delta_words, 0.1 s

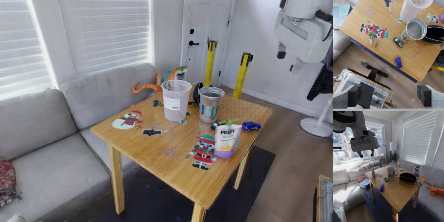R 322 143 499, 3 99 12, 9 -12 99, 78. Camera 431, 1 52 86, 100 -1 0

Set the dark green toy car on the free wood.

R left 26 down 29 away 23 tipaway 4 ccw 28 tipright 6
